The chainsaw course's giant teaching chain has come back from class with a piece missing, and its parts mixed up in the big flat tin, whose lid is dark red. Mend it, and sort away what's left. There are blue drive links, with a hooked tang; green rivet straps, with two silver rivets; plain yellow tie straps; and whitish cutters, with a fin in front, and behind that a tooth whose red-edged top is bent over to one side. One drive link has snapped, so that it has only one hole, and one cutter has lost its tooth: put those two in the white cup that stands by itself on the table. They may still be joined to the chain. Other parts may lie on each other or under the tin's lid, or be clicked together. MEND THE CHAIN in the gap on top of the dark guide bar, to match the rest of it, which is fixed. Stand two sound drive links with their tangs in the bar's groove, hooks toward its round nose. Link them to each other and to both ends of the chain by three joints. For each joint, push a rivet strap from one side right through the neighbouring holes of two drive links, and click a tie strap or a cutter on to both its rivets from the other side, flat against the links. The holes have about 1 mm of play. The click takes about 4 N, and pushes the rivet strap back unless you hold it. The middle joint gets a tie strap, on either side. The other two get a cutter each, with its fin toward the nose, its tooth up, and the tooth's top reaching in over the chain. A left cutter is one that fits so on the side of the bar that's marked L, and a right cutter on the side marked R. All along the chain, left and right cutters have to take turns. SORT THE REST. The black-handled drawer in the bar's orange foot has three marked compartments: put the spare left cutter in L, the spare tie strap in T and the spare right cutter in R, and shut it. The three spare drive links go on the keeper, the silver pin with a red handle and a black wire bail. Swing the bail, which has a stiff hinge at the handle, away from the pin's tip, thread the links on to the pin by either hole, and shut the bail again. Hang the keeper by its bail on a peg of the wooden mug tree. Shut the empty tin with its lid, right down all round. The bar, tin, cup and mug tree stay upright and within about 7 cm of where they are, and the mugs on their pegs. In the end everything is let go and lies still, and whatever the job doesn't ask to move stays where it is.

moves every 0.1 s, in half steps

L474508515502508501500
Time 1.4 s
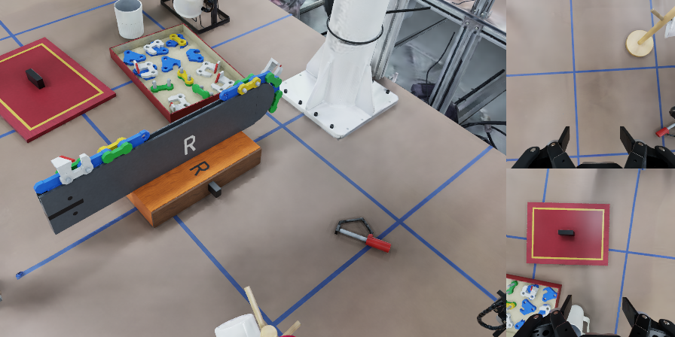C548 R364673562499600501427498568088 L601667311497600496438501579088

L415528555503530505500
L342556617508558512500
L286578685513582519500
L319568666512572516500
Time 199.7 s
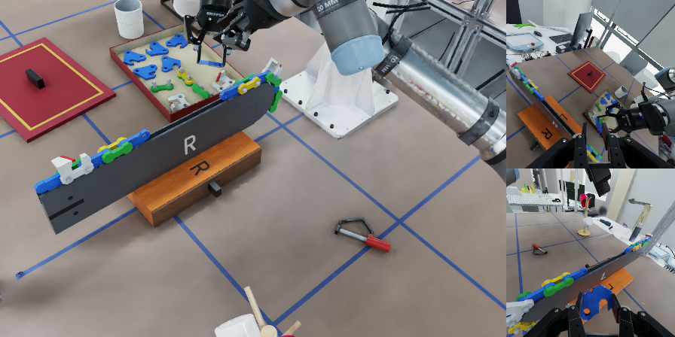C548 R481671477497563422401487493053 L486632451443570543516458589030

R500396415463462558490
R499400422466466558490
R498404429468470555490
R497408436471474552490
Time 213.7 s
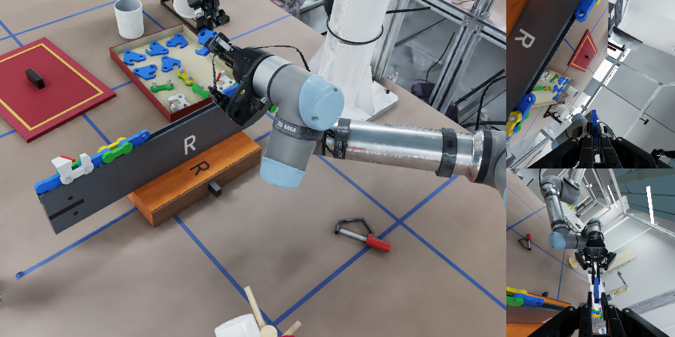C548 R478640463506521402444420479020 L481640453439521577445419479008

R499502492
R499502492
R499504492
R498504490
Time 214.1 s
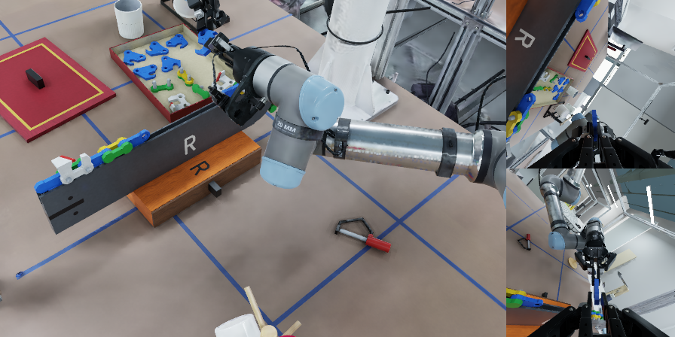C548 R479640462506521402444420479020 L481640453439521577445419479008

R498504490
R498504490
R498502493
R498502496
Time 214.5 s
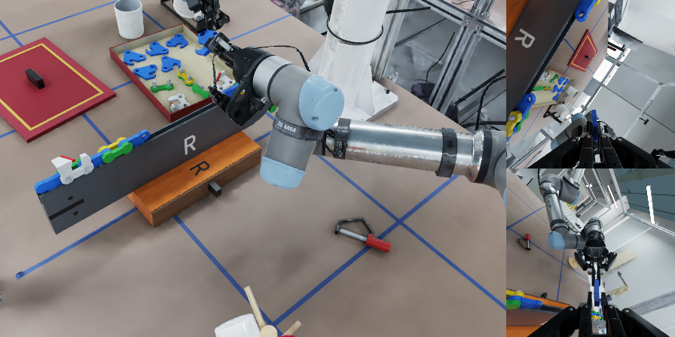C548 R479640461506521402444420479020 L481640453439521577445419479008

R498502496
R497502497501500498480
R498502499501500498480
R498502499501500498480
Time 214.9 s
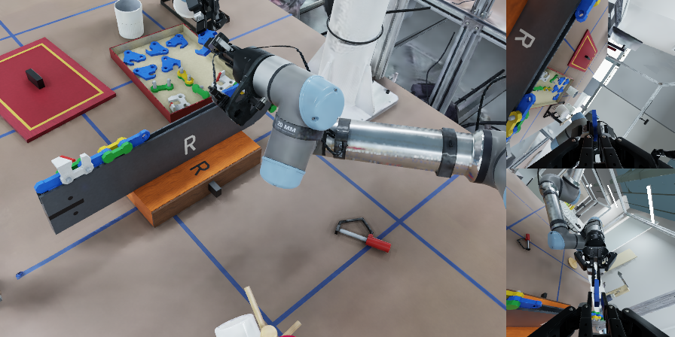C548 R478640461506521402443420479015 L481640453439521577445419479008

hold
R500500500500500500490
R500500500500500500492
R500500500500500500492
R500500500500500500492
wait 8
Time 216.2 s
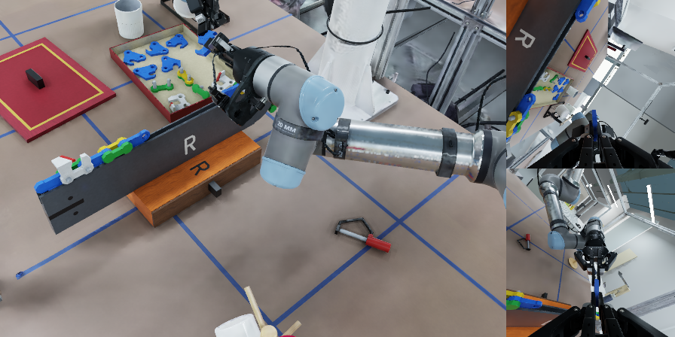C548 R478641461506522403443420479008 L481640453439521577445419479008

L500500500500502500514
L500500500500502500511
L500500500500500500511
L500498500500500500511
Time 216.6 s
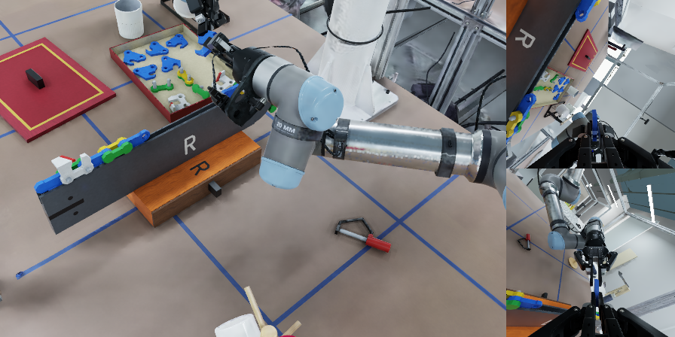C548 R478641461506522403443420479008 L481640453440521577445419479018

hold
hold
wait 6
L504500495
L507500492
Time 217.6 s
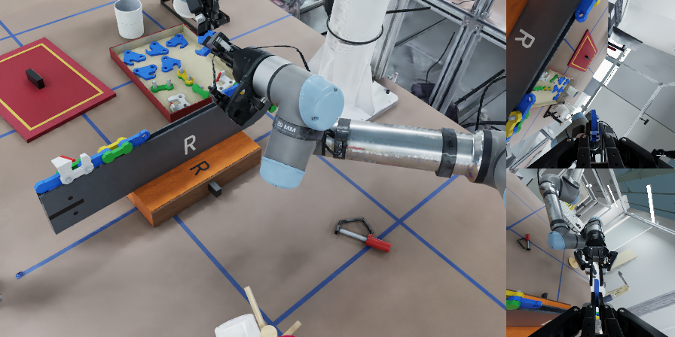C548 R478641461506522403443420479008 L481640452439521577445419479019

L509498489
L511496488
L511496488
L511496488
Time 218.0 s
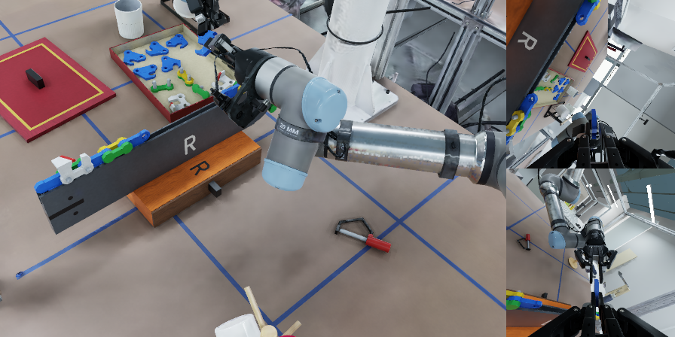C548 R478641461506522403443420479008 L482640451439521576445419479019

L509496489
L511496491
L509496492
L508498494
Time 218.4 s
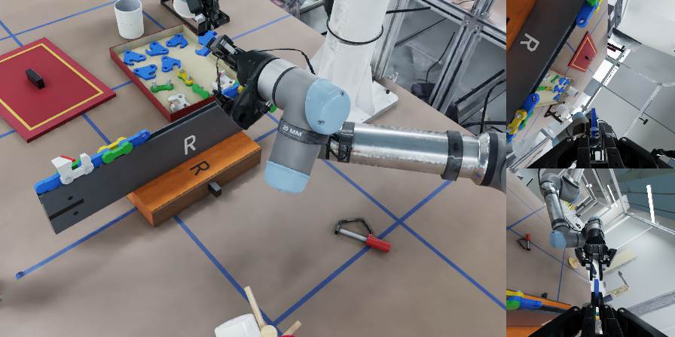C548 R478641461506522403443420479008 L483639450439521576445419479019

L507498495
L507498495
L507498495
L507498495
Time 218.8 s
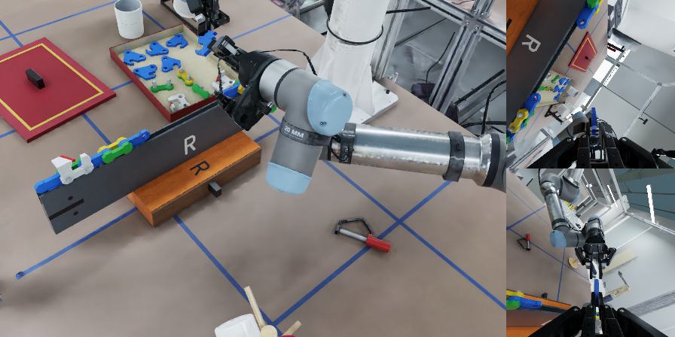C548 R478641461506522403443420479008 L483639449439521576445419479019

L507498495
L505498494
L505498494
L505498494
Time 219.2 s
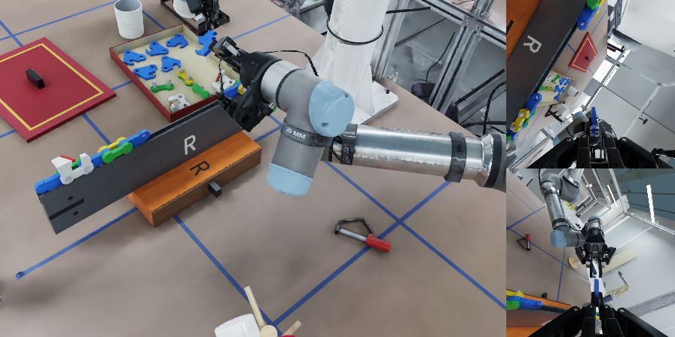C548 R478641461506522403443420479008 L484639448439521576445419479019

L507498495
L507496495
L505498497
L504498498
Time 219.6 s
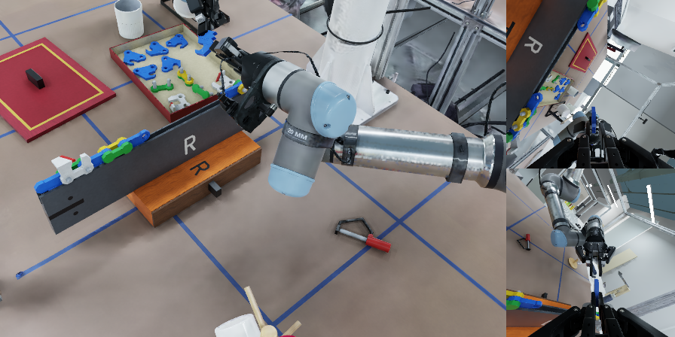C548 R478641461506522403443420479008 L485639447439521576445419479019

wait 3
R490510505504500501492
R466536521514500502492
R424576548533502505492
R371620590553506503492
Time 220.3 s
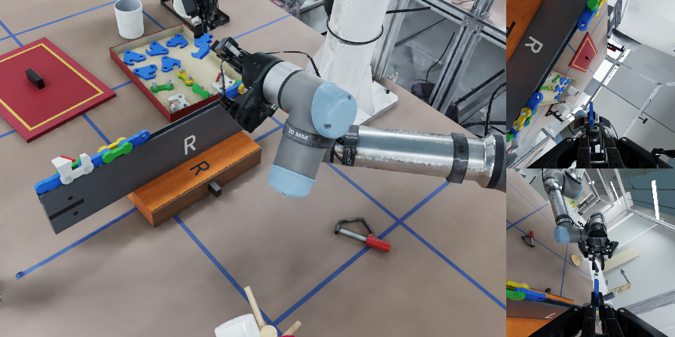C548 R475645463506527404444421474008 L485639447439521577445419479019

R319660644575516502492
R344634627564514500492
R310650682579526495492
R357608643559522493492
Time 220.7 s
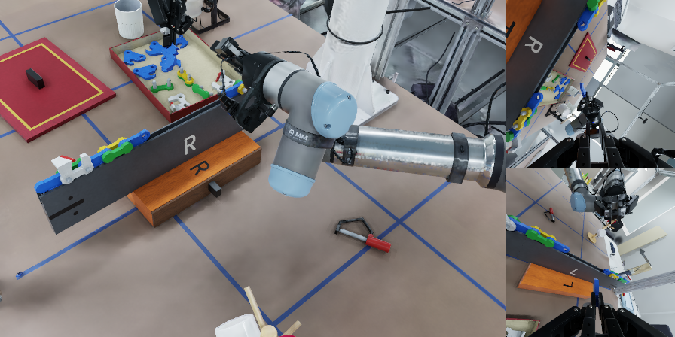C548 R455662479500554416442431456008 L485639447439521577445419479019

R321622708574536488492
R365590667557530489492
R335600741574546482492
R374574693556538485492
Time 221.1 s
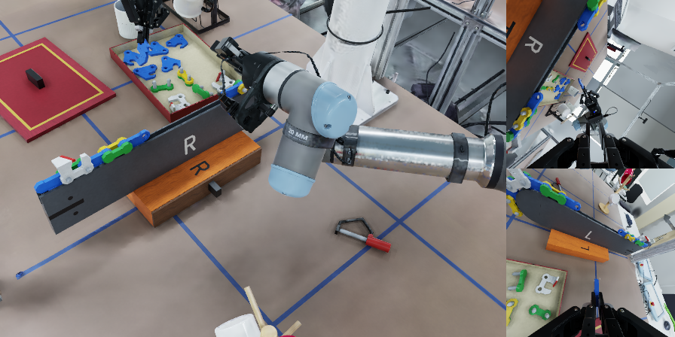C548 R436675501493575434433448448008 L485639447439521577445419479019

R355576767571556477492
R394552710554544481492
R389548777566564473492
R421530715548550478492
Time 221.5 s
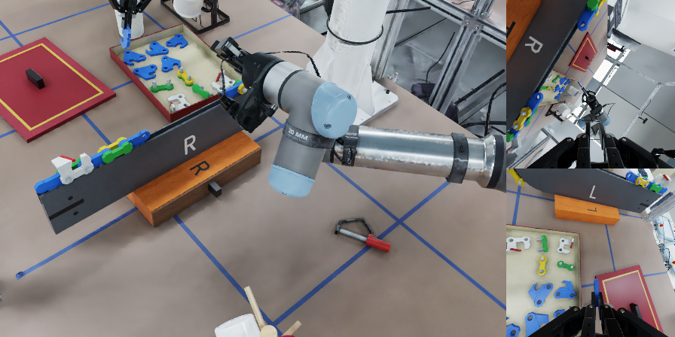C548 R421683530489590458418467452008 L485639447439521577445419479019

R425522769556568472492
R452512705542552479492
R461502742548566473492
R479492750548572470492
